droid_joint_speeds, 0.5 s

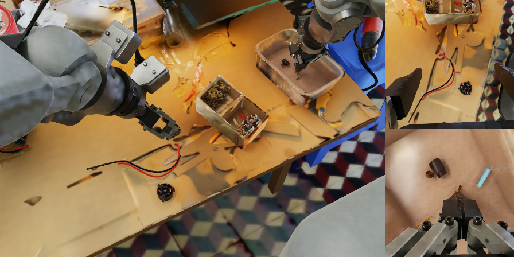R joints 9 37 -69 81 139 -26 51, 545 -336 16, 20 -7 -98, -34 -94 0, 4. L joints -70 -48 121 -114 -90 19 18, 430 91 225, 16 -44 -88, -94 -34 0, 79. Camera 29 231 845, 48 -25 -84, -45 -89 0

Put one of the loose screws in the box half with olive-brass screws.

[0.12, -0.08, 0.03, 0.13, 0.11, -0.05, 0.15, 1.00, 0.00, 0.00, 0.00, 0.00, 0.00, 0.00, 0.00, 0.20]
